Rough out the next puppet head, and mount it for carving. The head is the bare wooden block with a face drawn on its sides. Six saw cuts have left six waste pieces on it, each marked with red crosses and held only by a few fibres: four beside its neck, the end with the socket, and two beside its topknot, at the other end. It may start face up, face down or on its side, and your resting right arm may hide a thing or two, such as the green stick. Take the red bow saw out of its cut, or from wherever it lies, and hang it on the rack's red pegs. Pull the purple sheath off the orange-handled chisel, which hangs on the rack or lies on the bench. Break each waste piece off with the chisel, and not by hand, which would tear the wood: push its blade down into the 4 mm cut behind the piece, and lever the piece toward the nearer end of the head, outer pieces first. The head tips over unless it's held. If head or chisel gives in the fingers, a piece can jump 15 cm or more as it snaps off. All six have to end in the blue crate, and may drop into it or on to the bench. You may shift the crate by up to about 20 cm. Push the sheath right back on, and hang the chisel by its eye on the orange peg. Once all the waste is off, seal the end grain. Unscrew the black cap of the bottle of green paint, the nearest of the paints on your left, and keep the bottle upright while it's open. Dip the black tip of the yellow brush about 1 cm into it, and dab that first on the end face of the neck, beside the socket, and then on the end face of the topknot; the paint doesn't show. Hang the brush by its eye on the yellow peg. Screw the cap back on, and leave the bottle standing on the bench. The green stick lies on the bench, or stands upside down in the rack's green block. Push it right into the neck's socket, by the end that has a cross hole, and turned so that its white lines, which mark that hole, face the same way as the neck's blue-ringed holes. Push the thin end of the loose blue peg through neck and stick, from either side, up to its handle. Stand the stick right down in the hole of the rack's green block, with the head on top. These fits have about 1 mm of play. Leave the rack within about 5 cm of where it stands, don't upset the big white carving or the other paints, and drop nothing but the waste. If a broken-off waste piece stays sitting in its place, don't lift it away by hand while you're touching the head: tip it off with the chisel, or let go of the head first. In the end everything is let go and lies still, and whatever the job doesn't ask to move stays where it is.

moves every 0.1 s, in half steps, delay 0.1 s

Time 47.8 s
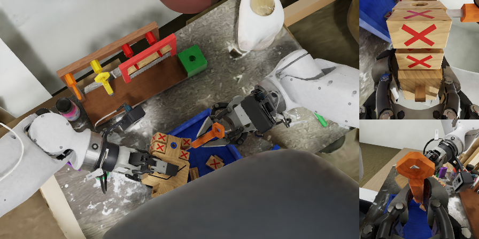C578 R511716285417493444445488583014e613673278 L499731273590538477541410513052e419652235

R506494525503498499490 L503500497498502499490
R508480526499508497490 L508502496504494499490
R514462509493520496490 L509504492508482501490
R518446498489530496490 L513504492511472504490
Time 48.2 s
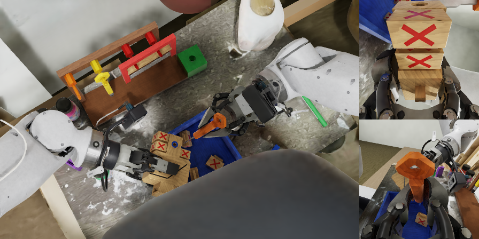C578 R512713290416494446447488584014e613669281 L500731273590538479541409512052e420652235

R526460498484522492490e563452481 L538496494503476499490e468504464
R532482507484512486490e539454496 L561488500494482494490e494522479
R521494512489506488490 L558488505496486492490
R519490513489506490490 L556490504494488492490
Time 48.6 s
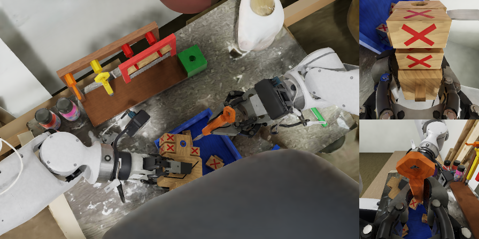C578 R515706291409494459459501591015e624662278 L508731274592538494538409518052e415653230

R521488513486508487490 L565490507492484493490
R520490511489506490490 L558490503494488494490
R521488513489506490490 L557490500494490492490
R522488516486508487490e519460500 L564492509492484493490
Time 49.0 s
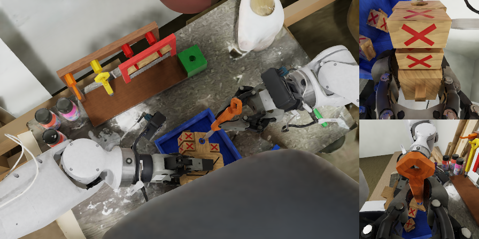C578 R519704293407497464464513592014e627658276 L519730276594534502532409525052e417656231

R519490513489506490490e516464503 L558490503494488494490
R520490511489506488490 L558488503494488492490e516532491
R523486514486508487490 L564490509492484493490e521540488
R520488511489506490490 L558488503494488492490
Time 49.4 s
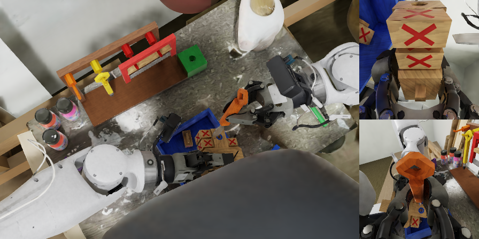C578 R523701296405502469470525592014e631652276 L530729278595531510526409533052e420661231

R508504503496502494490 L528492497499496496490
R500514494 L507498498
R496518492
R496518492
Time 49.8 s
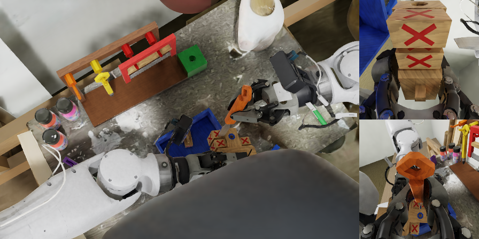C578 R524702296405504470473529592015e632650275 L536728278595529513523409535052e423664230

R494522492
R495526490
R494528487e490504511
R494528487e489504513
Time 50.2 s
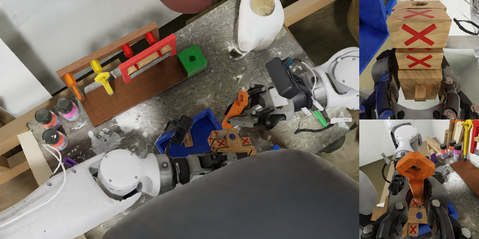C578 R523706295405504471473529592015e631652276 L536727278595529513523409535052e422664230

R495516496498510495490 L504502506501488503490
R494504504496522492490 L507506511504478508490
R497500501493524489490 L511506506506476508490
R498502499493524489490 L511506506506476508490
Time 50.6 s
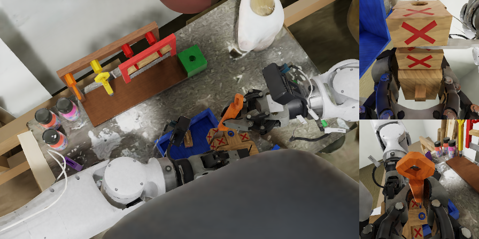C578 R521709295402507481484532593015e632650276 L536728281592532525522409535052e422665228

R498502499493524489490 L509506503506478508490
R498502499492524491490 L509506503506478508490
R499504502494522492490 L509504503504480508490
R499506504495520490490 L510504501502482507490
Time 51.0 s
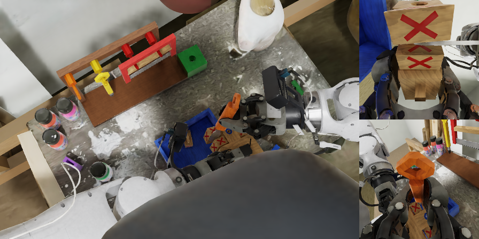C578 R520708296401513497502537593014e635647273 L537730284583536542522409535052e422667226

R496506511496516492490 L510502501502486505490e509520486
R495506515498512495490 L511500499503490503490e508518488
R499496523499502497490 L506498494499500497490
R498480518501492503490 L503498492498510495490
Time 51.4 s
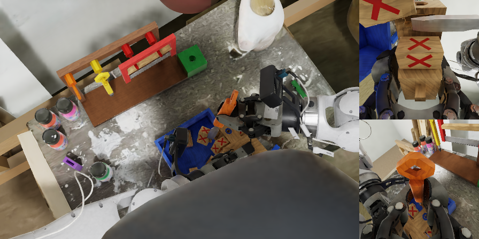C578 R519709298402517506513539591014e636645272 L539730284578538550522409535052e423670224

R510460520508482507490 L492496491496520492490
R522448510509472510490 L487496489494528492490
R519466513506484506490 L486500497497516497490
R516488495506486502490 L492502497499514491490
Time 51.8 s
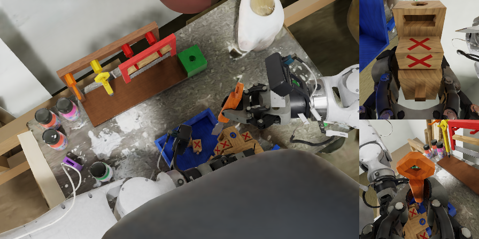C578 R521702299401512493497537593014e636644272 L539729281586535537522409535052e422668225

R515498467506478500490 L501502485497520484490
R514500477504482499490 L499508489496516488490
R510498482504484499490 L501506492497514490490
R508498482504486501490 L501502492497512490490
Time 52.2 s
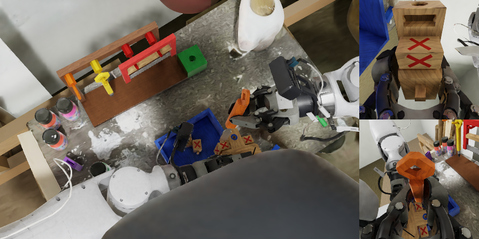C578 R524701294403512480485534593014e636644272 L539729279593527525517408535052e423668226

R507496485504488501490 L499502496498510493490e510512497
R506500487502490501490 L502502494498508493490
R505498491502492501490 L501502496498506495490
R503498491502492501490 L501502496498506495490
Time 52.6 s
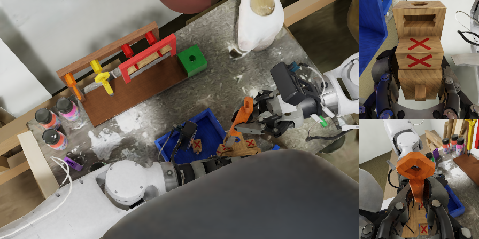C578 R526701291405512471476532592014e636644273 L539728277596522518515407535052e425670226

R502496494 L501502498499504496490
R501502498
R499508497
R499508497
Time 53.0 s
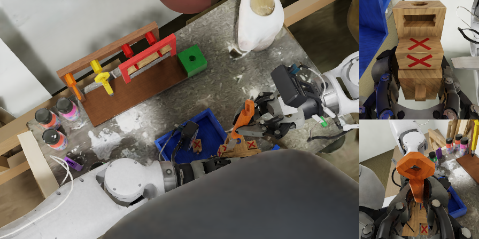C578 R526701290406512469474531591014e636644273 L539729277597520515514407535052e426670226

R501504498
hold
hold
R503506499
R503508497
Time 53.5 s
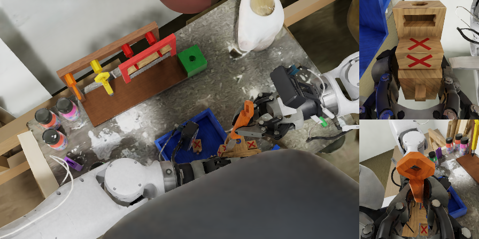C578 R526702290406512469474531591014e635645273 L539729277597520515514407535052e426670226

R501512496
R499514496
R496520492
R495524490
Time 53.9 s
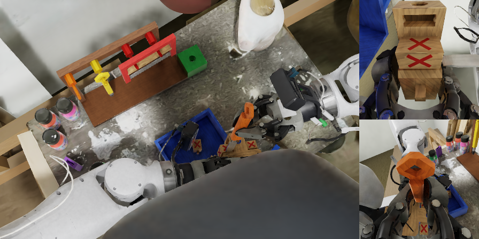C578 R526704289406512469474531591014e635645273 L539729277597520515514407535052e426670226

R496526488
R498528489
R498518495498510495490 L503502503502490505490
R495508502497522490490 L504504508503478510490
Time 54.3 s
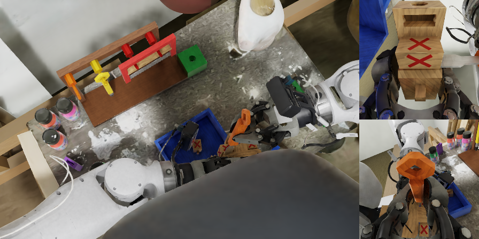C578 R525709288405512470475531592015e634647274 L539729277596521517514407535052e425670226

R496500499495526490490 L505504504503476510490
R498502499495526490490 L505504504503476510490
R498502499495524490490 L505504504501476509490
R498502499495524490490 L505502504502476507490
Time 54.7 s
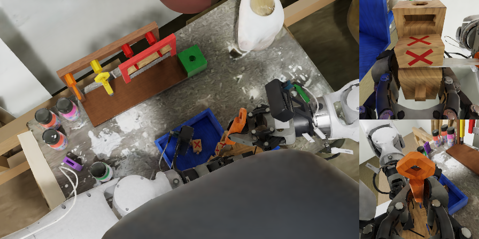C578 R524710289402518488495535594014e637644270 L540730280590527535514407535052e424671223

R497502501497522490490 L503502503504480508490
R497502503496520492490 L504502501502482507490
R495504509496516492490 L504500501502486505490e505516480
R494506513498512495490 L505500498501490504490e505516480
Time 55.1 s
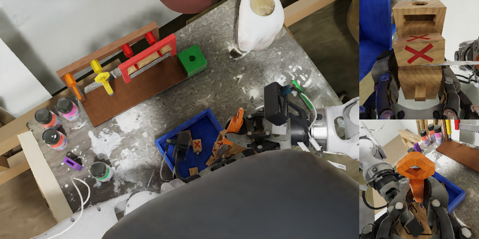C578 R523710289403524502511537592014e639641268 L540731282582531549514407535052e424673221

R495492520500502500490 L501498496500498500490
R495478520501492503490 L499496496499506496490
R506458519506480506490 L496496494498520493490
R517444512507470511490 L492496493497528490490
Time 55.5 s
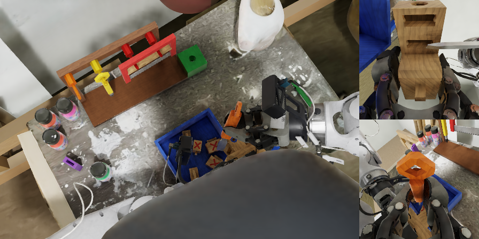C578 R522707292403523500509538592014e639641269 L541730280584530546513407535052e424674219

R509466505512478515490 L460496495502524501490
R491490495516488516490 L433498492506518508490
R489502483507494511490 L449500495504510508490
R487506481507492511490 L452500492506510508490
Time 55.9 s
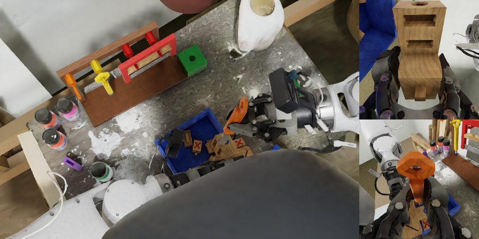C578 R523701292402514488492530595014e638642270 L534730278590529533519407532052e419669220

R486508478512490515490 L443498483508516509490e467476480
R489508483507492511490 L449502493504510508490e475484481
R489512482507492511490 L451502496504510508490
R484512478511490517490 L439504488506516508490
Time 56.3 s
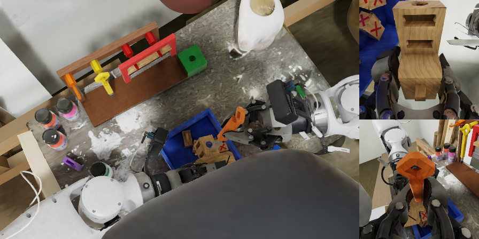C578 R520702288402506482484522596014e636646272 L524730275591533525526407527052e414665217

R487512481507494511490 L449508495506510508490
R487516481507492511490 L449512495506510508490
R486518478512490515490 L439512486506516508490
R487516483507492511490 L446514496503508510490
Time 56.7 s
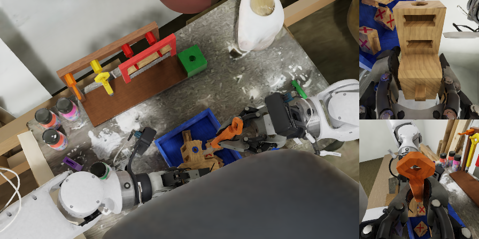C578 R518705284403498476476513596014e632651274 L514731272592536516533408520052e410661216

R491514490 L476506502e494500487
R493518496 L496500499e499506491
R493520496
R493518496
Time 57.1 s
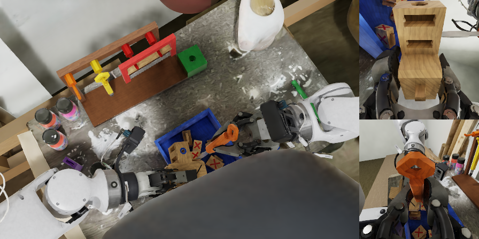C578 R516708282404495474473510596014e629655276 L510733271591539515536409519052e409660214

R491520495
R492524493
R490526492
R490526492
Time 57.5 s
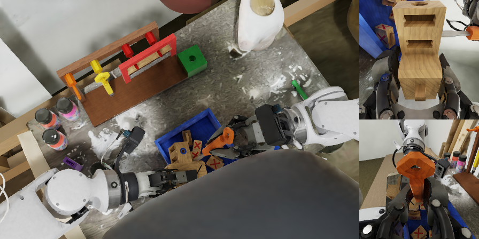C578 R515712282404495474474510596014e627658277 L510733271591539515536409519052e409660215

R495516496506490502490 L495500502497512497490
R501508498509478505490 L492498504493522496490
R502502507511476506490 L490498511491524495490
R500502506511476504490 L492496512491524495490
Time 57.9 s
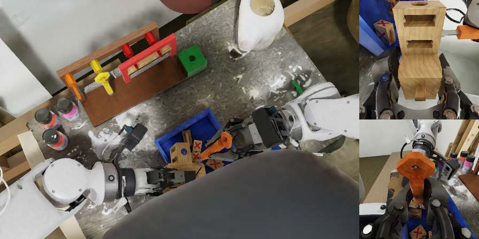C578 R515715280407494464463506593014e623661279 L509732271593537504536409519052e411660218

R502502507511476504490 L492498510492524497490
R501502509511478506490 L492498510493524496490
R501502509509480505490 L494498511493522496490
R501504511509480503490 L495500509492520497490
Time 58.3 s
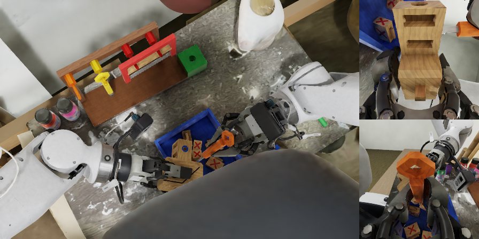C578 R516715280415494447447498585014e617663283 L507732271593533485536409519052e417661226

R501504517508484503490 L497498508494516498490
R499506523506490502490 L498500506497512497490
R503492522502500501490 L501500504500502500490
R506480521498508499490e512476508 L501502503501492503490
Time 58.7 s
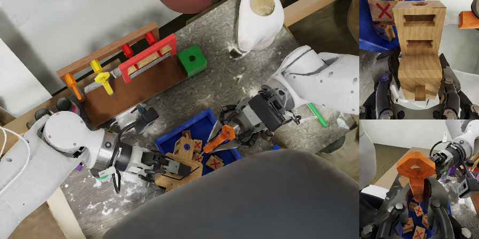C578 R516716283421495439440494579014e612664286 L506732272591531474536409518052e423663231

R506484515498506499490e510476508 L501500498502494501490
R507486504499506497490 L499500496504494501490
R504480499497510497490 L503500497504490501490
R506480500497510497490 L502502494502490501490
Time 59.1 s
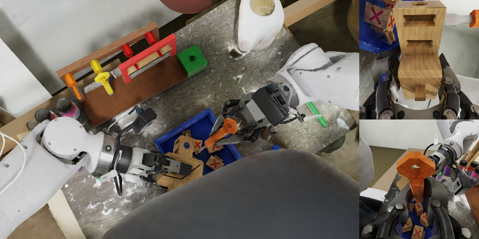C578 R517712286417494444444496583014e614660287 L507732273592533481536409518052e420662229

R507484498496508499490 L502502494502492501490
R504486499498508499490 L502502494501494503490
R503488499498508499490 L502500494501494503490
R503486499498508499490 L501500496504494501490
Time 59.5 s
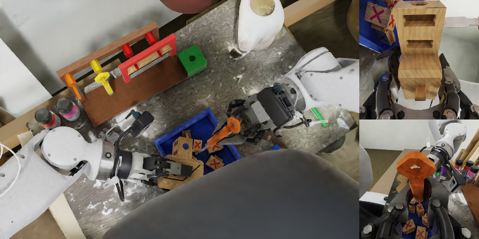C578 R518709285414494449449498586014e619658285 L507732272593534487536409519052e417661226

R504488499499506497490e513480498 L501500498504494501490
R504492499e506484502
L499502496
hold
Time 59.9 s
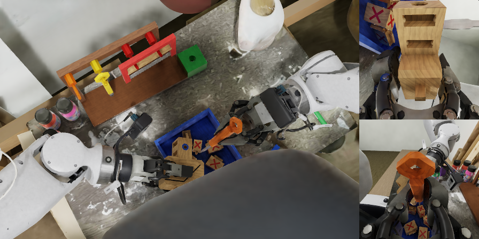C578 R519707285412494452452500588014e621655284 L508732272593535491536408518052e415661225

hold
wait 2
L487494494506510513490
L475486487513518523490
L470480490519522525490
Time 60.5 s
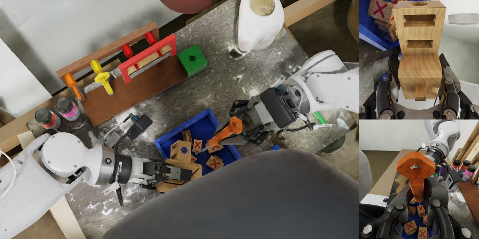C578 R519707285412495452452500588014e622655284 L506732270590541487543411514052e414658225

L468486487518522527490
L471492486518522527490
L473494487520522528490
R492492493500504500490 L474498485518522527490
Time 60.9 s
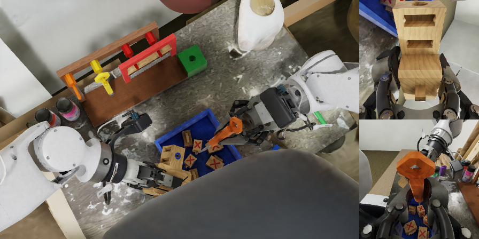C578 R519707285412495452452500588014e622655284 L499731267577560480561421494052e410649226

R486482487503508499490 L474502485519522525490
R477506475505512498490e508494494 L475506485517520525490e494480500
R469536468507516498490e499510497 L478508484515520524490e496486501
R476540466505510498490 L487502489511514517490
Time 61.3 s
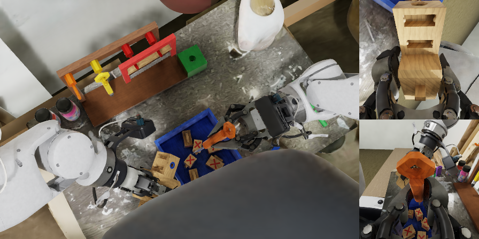C578 R514708283409497459460497591014e623654283 L493733264561577478572436475052e408643227

R477536467503510499490 L485506489513516517490
R474538472503512497490 L478514484515520524490
R485524476501506498490 L477516480516522527490
R496506488 L479516480518522527490
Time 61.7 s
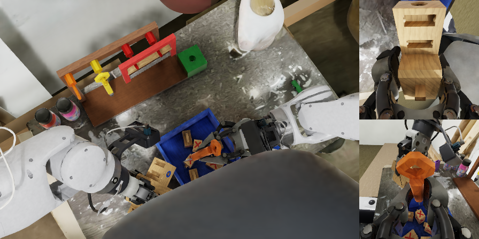C578 R509715278406501467467494594014e622657282 L489735261545587480577451459052e408640228

L479518480518522527490
L479518480516524527490
L479518480516524527490
L478518478518522527490e512496515
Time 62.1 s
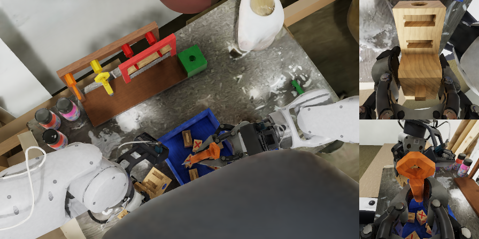C578 R509716277405500467467494594014e622658282 L484740257523596487577473442052e410636231

L478518478516522527490e513498517
L481518476514522526490
L488510485509514516490
L497512490502508507490
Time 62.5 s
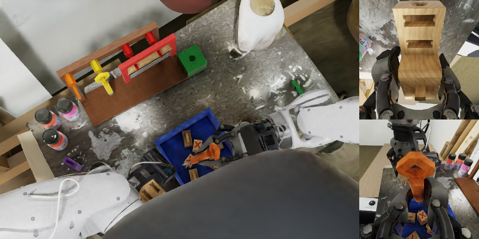C578 R509716277405500467467494594014e622658282 L479744253504600496571495429052e413636235

L494518498502504505490
L494518498502502505490
L496516499503502503490
L497514501
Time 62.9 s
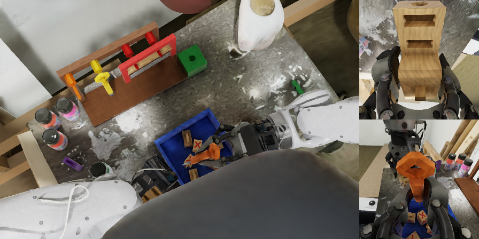C578 R509716277405500467467494594014e622658282 L478747252500600498568498427052e414636237

L496514499501502503490
L498510499
L500510500
L499510504
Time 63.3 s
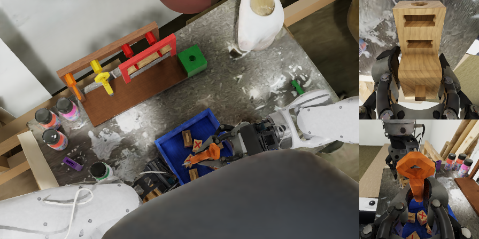C578 R509716277405500467467494594014e622658282 L478749252500600499567499426052e415638237

L499506504
hold
hold
hold
L499502502502500501521
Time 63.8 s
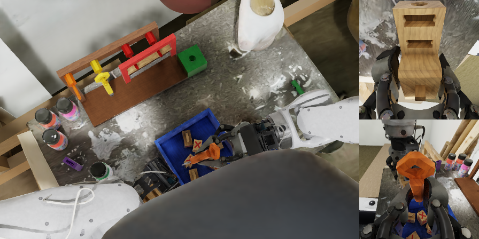C578 R509716277405500467467494594014e622658282 L478750252499600499568500426052e415638237

L499502502502500501521
L500502500500500500517
hold
hold
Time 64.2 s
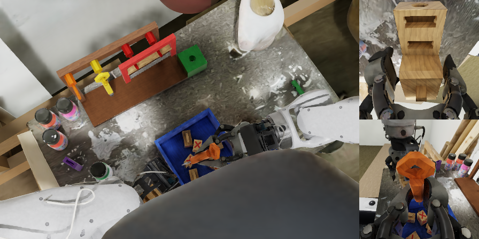C578 R509716277405500467467494594014e622658282 L478750252499600499567500426071e415638237

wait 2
L500470500
L500440500
L500452506
R479496499499506497490 L498452506
